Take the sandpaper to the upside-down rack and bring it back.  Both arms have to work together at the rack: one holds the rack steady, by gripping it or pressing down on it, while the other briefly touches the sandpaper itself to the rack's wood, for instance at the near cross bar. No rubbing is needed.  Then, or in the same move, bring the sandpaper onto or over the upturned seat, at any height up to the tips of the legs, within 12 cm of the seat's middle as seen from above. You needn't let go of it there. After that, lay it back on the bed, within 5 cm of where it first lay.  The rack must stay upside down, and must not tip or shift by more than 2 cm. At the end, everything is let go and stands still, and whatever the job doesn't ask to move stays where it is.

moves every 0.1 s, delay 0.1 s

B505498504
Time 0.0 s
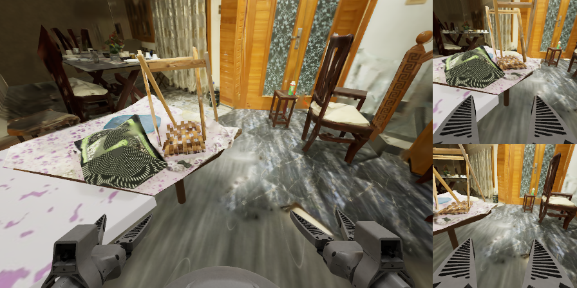C533 R572609329499535594600499502119e551561167 L440612327497536593600500503119e442559165 E500533

B509496509
B514494512
B517492514
B519491515
B520491515
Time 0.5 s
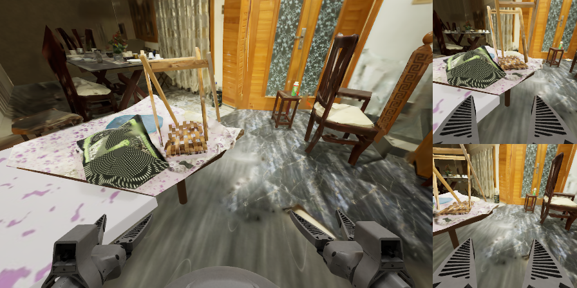C533 R567612329498535594600499503119e548565167 L435616326496536593600500504119e439562164 E500533

B520491515
B520491515
B520491515
B520491515
B520491515
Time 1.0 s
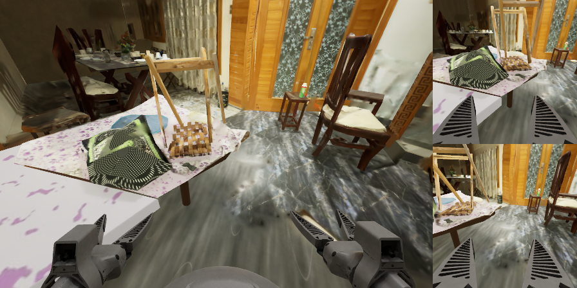C533 R570608329498535594600499503119e551561168 L438611326496536593600500504119e442558164 E500533

B520491515
B520491515
B520491515
B519491515
B519491515
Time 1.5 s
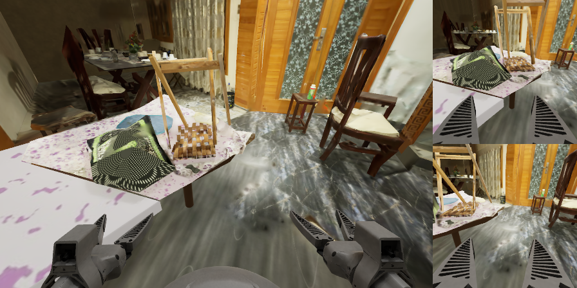C533 R572609327498535594600499503119e553561166 L440612325496536593600500504119e444559162 E500533

B519490515
B520490515
B520490515
B520491515
B520491515
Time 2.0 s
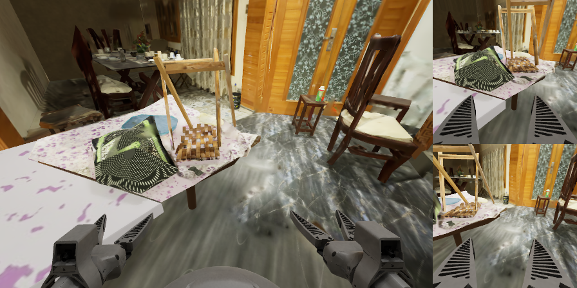C533 R571609329498535594600499503119e551562167 L439612326496536593600500504119e442559164 E500533

B520491515
B520491515
B520491515
B520490515
B519490515
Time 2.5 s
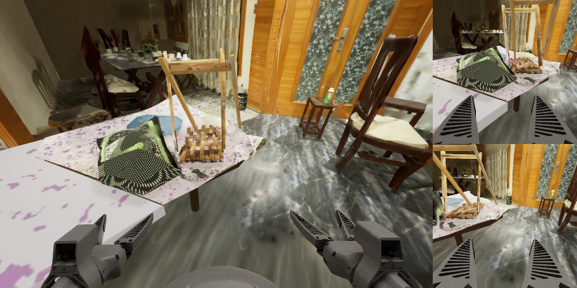C533 R570611328497535594600499503119e552564166 L438614324496536593600500505119e443561162 E500533

B519490515
B519491515
B520491516
B520491516
B520491515
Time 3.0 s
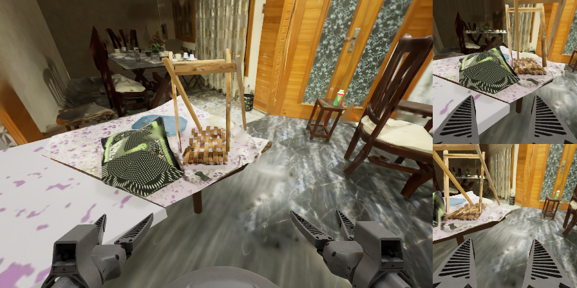C533 R572611333497535594600499504119e554563172 L440614330495536593600500505119e444561167 E500533

B520490515
B520490515
B519490515
B519490515
B519491515
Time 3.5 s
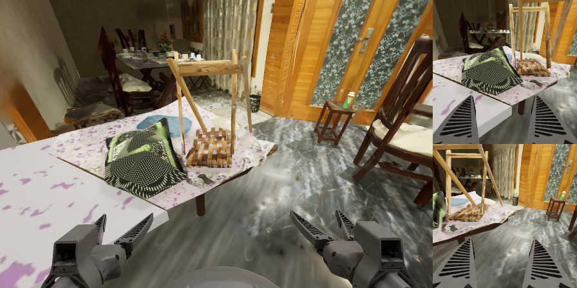C533 R571609330497535594600499504119e553562168 L439612325495536593600500505119e444559163 E500533

B519491515
B520491515
B520491515
B520490515
B520490515
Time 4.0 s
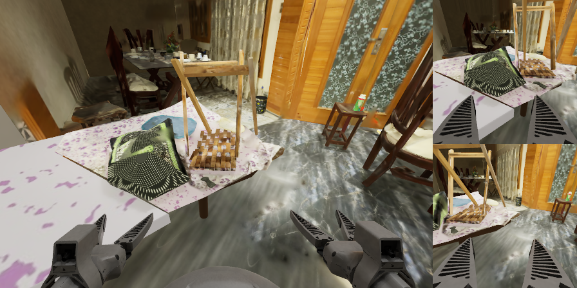C533 R573610330498535594600499503119e553563168 L441613327496536593600500504119e444560165 E500533

B519490515
B519490515
B519491515
B519491515
B520491515
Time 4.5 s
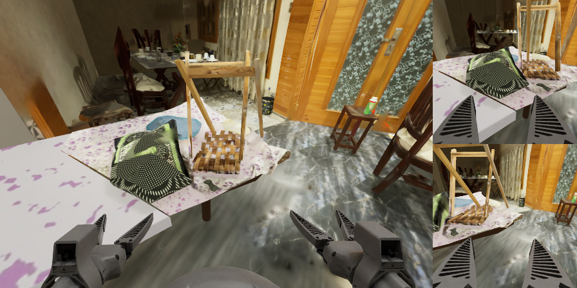C533 R570610329497535594600499504119e552562168 L438613325495536593600500505119e443559163 E500533

B520490515
B520490515
B520490515
B519490516
B519490516
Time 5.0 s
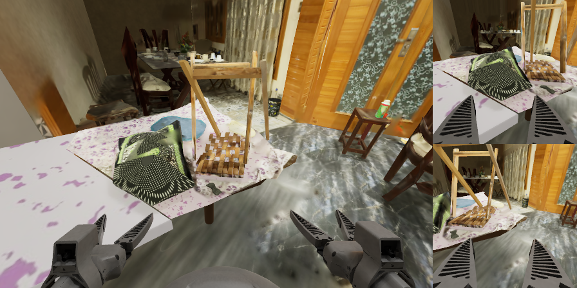C533 R569604330498535594600499503119e550556168 L437607327496536593600500504119e441554165 E500533

B519491515
B519491515
B519491515
B519490515
B519490515
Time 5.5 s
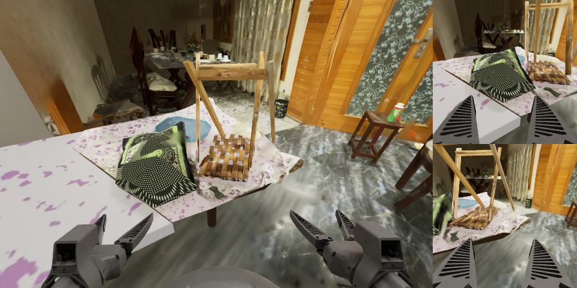C533 R574613325498535594600499502119e553566164 L441616323496536593600500504119e444563161 E500533

B519490515
B515492511
B510494507
B506496503
hold
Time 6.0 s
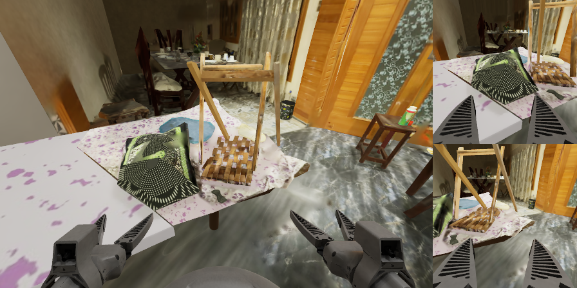C534 R570607331499535594600499501119e548560169 L438610330497536593600500503119e439557167 E500533

hold
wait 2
R492503506499499500500 L504495508501500499500
R485506511498498500500 L509489516502501499500
R470509523497496500500 L517477533505501498500
R458513533496494500500 L523468546508501498500
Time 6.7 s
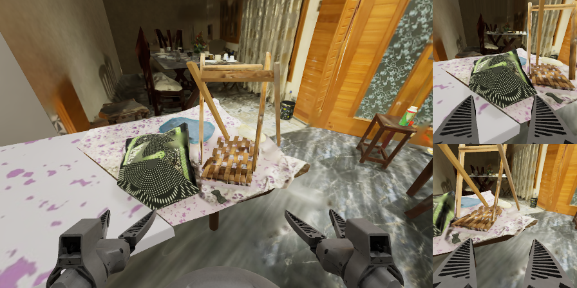C533 R568614329496538593600499504119e553570168 L443612329498534594600498503119e442568166 E500533

R453512539496493499500 L525462554509502498500
R452512541496493499500 L525460555509502497500
R456512538496494499500 L525458556510502497500
R460511536497495499500 L525458556510501497500
R471509528498496499500 L525459555509501497500
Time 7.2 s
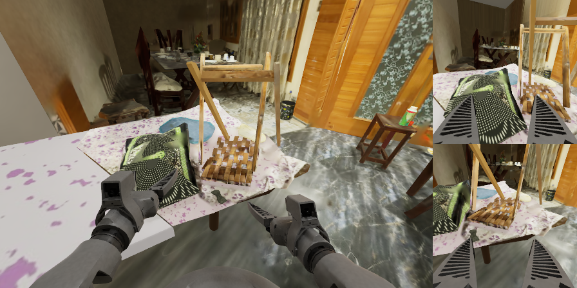C533 R543623346486546588599500516119e556594188 L457595354503521598600492499119e442596190 E500533

R480507521498497499500 L525458555509501497500
R482508518495495498488 L523455552509501497500
R480510518493492497488 L522452549510502497500
R475511523492488496479 L520446545512502496479
R470514525490486495484 L519443541514502495479
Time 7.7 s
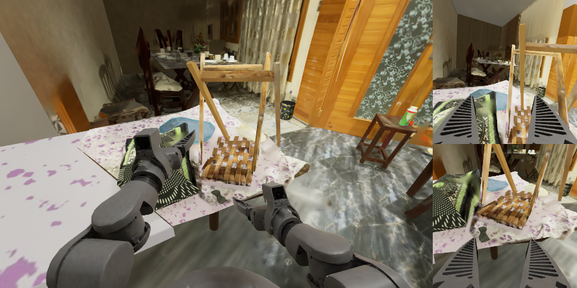C533 R531630355478555580596499527101e555606209 L469575380506505600599487494112e447611224 E500533

R469516527493486496476 L518438536515503494473
R484507518494493497484 L511462520509502496482
R485509516491493496494e437490538 L510461519509502496493e498499531
R472514516487489496488e440488551 L512455523510502496488e497498536
R462518519485486496487e454488567 L511450524511502496487
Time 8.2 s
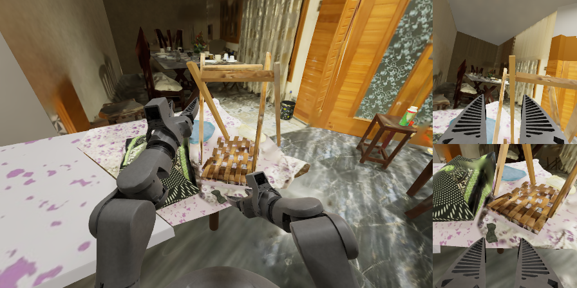C533 R523637364470565570591497542067e551610232 L476552394510485598597481487073e451612242 E500533

R461514518486486496489e468489563 L509463517508502497489
R466508516489488497500e480490554 L507475511505501498500
R478500511495493499500e490493532 L503488505
R492496507 L502495502e494499505
R498498502 Le493500503
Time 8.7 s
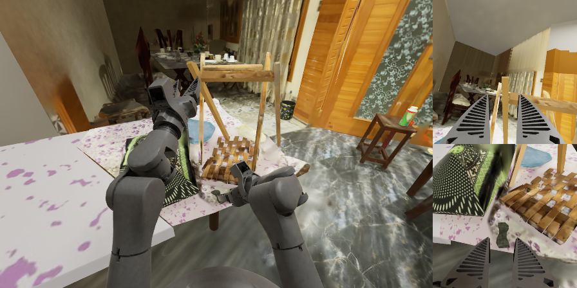C533 R512642369464575555584500555052e541607249 L479539400510475596596479484058e451611253 E500533

R499499501
hold
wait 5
R496505506 L500499505
R493510511 L501498509
R489517517499499500500 L502494518
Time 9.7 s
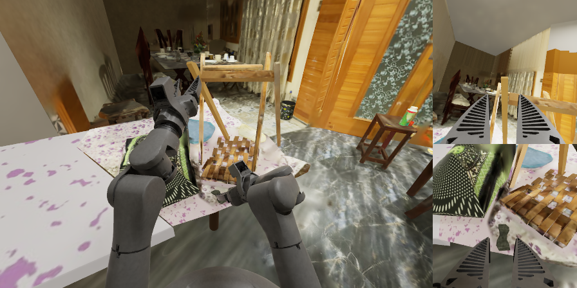C533 R511643371464575555583500555052e539607250 L480539401511475596596479484058e450610255 E500533

R486520520 L502493524
R490512514500499500500 L501494517e494495518
R493508507 L501494516e492494517
R497508506 L501493518501500500500
R497508505e502500503 L502493518
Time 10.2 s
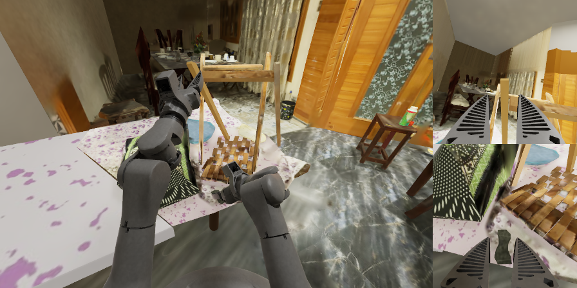C533 R506650378463575554582500557052e534604253 L481536411511475596596479484058e449608264 E500533

R498504503e505502503 L500495511
R502504502 L501496509
R500505501 L501496509
R499505501 L501496509e494496510
R500504501 L501497507e493496508
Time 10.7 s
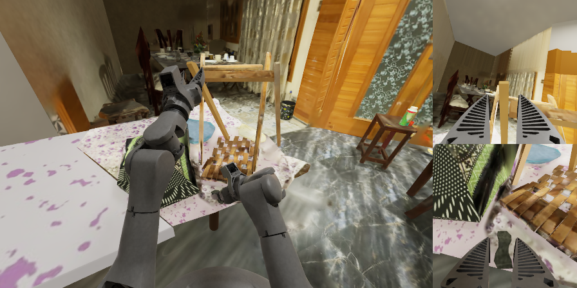C533 R505652379463575554582500557052e534604254 L482534416511474596596479483058e449606269 E500533

R501504500 L500498506
R501504500 L500498504
R501504500500499500494 L500498504
R501505499500499500494 L500498505
R502505498 L500498506
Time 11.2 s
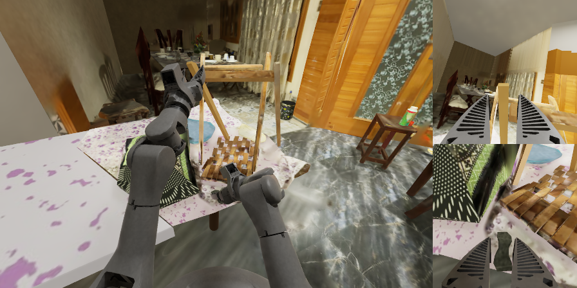C533 R504653380462575554582500557047e534604254 L482534419511474596596479483058e448604272 E500533

R502504498499501500460 L500499503500500500460
R502503499499501500460 L499499501500500500460
R502503499499501500477 L499499500500500500463
R503502499500500500482 L499500500500500500479
R503502500500500500482 L499500500500500500480
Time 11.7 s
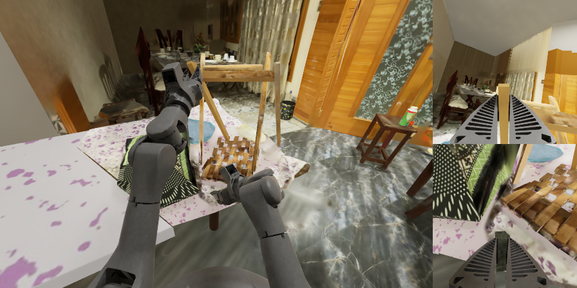C533 R504654380462575554582500557020e534604253 L482533420511474596596479483021e448604273 E500533

R502502499500500500482 L499499500500501500480
R500501499
hold
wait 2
R500490496500504500490
R499480493501507500490
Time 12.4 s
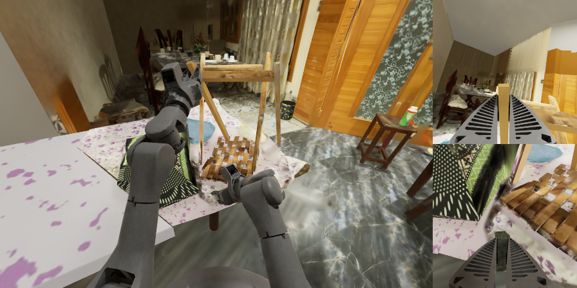C533 R505654380463575555583500556019e534604253 L482533420511474596596479483021e447604273 E500533

R499472491502509501490
R502470491502511501490
R507476497501509501490
R512481502501506501490
R528481513502507501490
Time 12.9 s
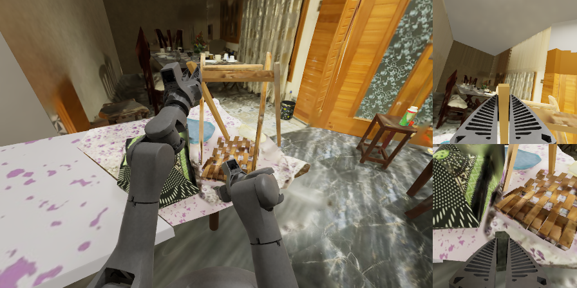C533 R508643376471574561590500543019e529602249 L482533420512474596596479483021e447604273 E500533

R541481522503509501490e498496516
R548480527503510500490
R546478527503510501490
R548479528502510501490
R547480527502510500490
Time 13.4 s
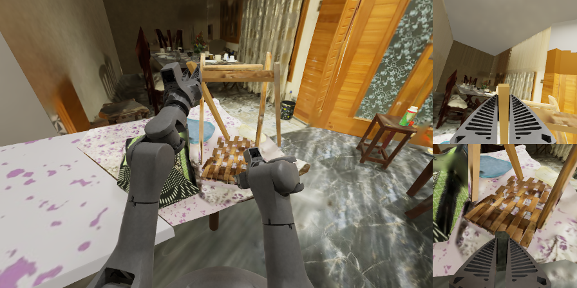C533 R530635387482572567596500527019e530600257 L482533420512474596596479483021e447604273 E500533

R545479527503509500490
R545479526503509501490
R535485525502507501490
R523491524502505500490
R511499525
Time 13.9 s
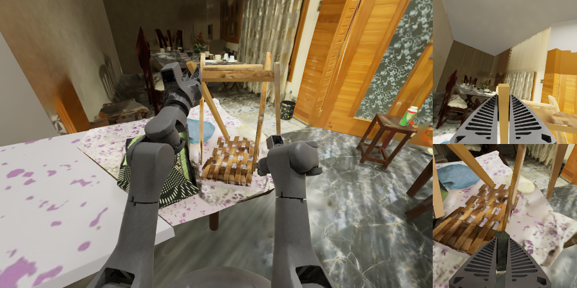C533 R552629399492570571599500511019e531596270 L482533420512474596596479483021e447604273 E500533

R502505524
R498505519
R497502513
R497499508
R498497504
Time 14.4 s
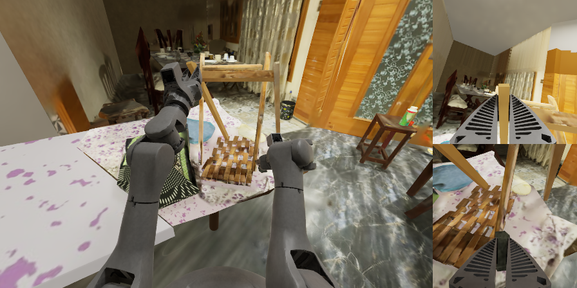C533 R555632407493570572600499510019e529593274 L482533420512474596596479483022e447604273 E500533

R498497503
R498497503
R498497502
R498497502
R498497502
R498497502
R498497502
R498497502
R498497502
R498497502
R498497502
R494492496
R489487489
R482489490
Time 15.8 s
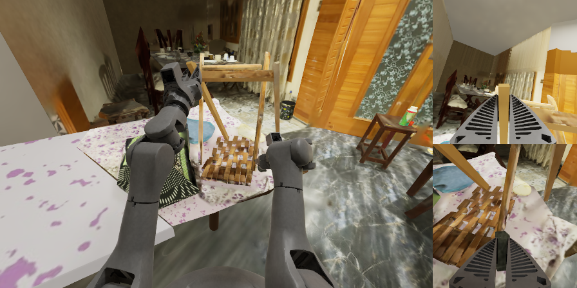C533 R553630406493569572599500510019e528593274 L482533420512474596596479483022e447604273 E500533

R476493495
R462496505502500501490
R451498512504501501490
R453501520504501500490
R461502527503501500490
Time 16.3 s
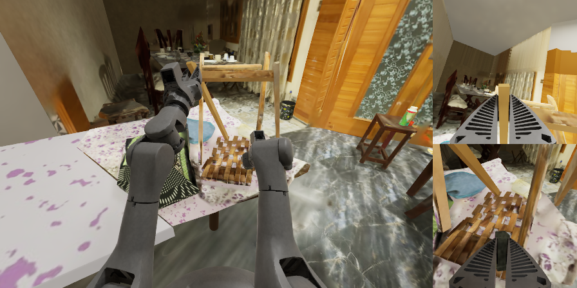C533 R535628407493566574600500509019e524591271 L482533420512474596596479483022e447604273 E500533

R475499541
R487496552503499499490
R497494558503498499490
R498494559503498500490
R501492553503499500490e519479540
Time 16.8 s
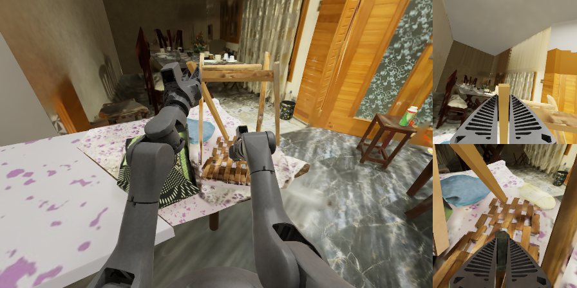C533 R527632429492565576600500510018e526584283 L482533420512474596596479483022e447604273 E500533

R499491546503499500490e521481535
R507493529502500498490
R503492515
R494496490500498500490
R489499471499497500490e505526480
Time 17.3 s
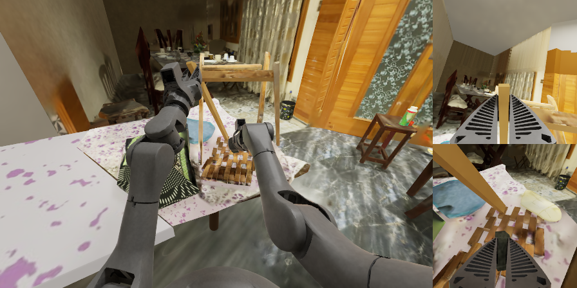C533 R526631443491563577599500512018e532578294 L482533420512474596596479483022e447604273 E500533

R486506455497496499490e505533471
R490510448496497498490
R485509445496496499490
R482509445496496499490
R484509445496496499490
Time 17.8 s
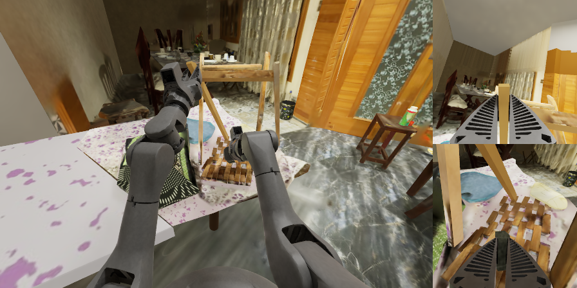C533 R518632420487567573598500518018e531590280 L482533420512474596596479483022e447604273 E500533

R483508445496495499490e473505458
R480508445496495500490
R472507439495494501490e471501449
R473512441495495501490e483505452
R479519452494497501490
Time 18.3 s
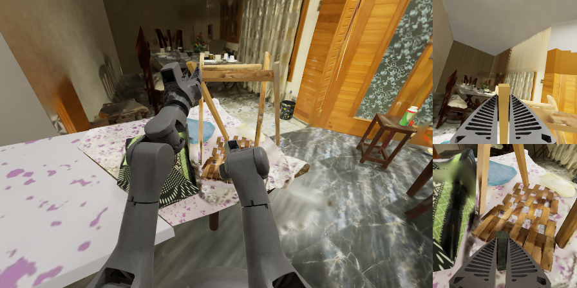C533 R511635394482571568596498527018e523594261 L482533420512474596596479483022e447604273 E500533

R488528468495498500490
R490535479496498500490
R492529489498498500490
R496522494
R498515499
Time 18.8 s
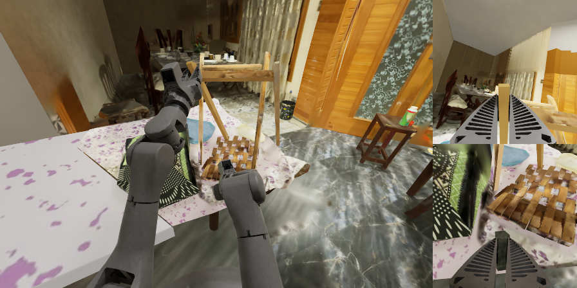C533 R505649381480575563595500531018e521597249 L482533420512474596596479483022e447604273 E500533

R499512501
R499506502
R499501501
R499498501
R499498501
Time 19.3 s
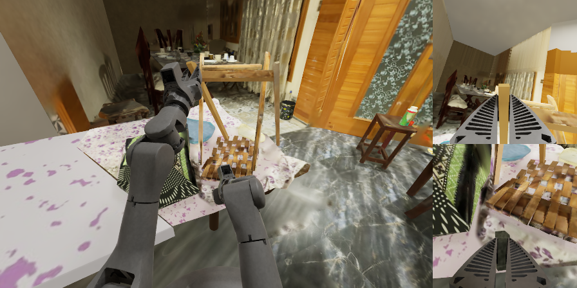C533 R505653381480575563595500531018e522597247 L482533420512474596596479483022e447604273 E500533

R499498501
R499498501
R499498501
R499498501
hold
R499499501500499500532 L500500500500500500538
R499499501500499500532 L500500500500500500538
R500500500500500500525 L501501500500500500530
L501502501500500500506
L500503501
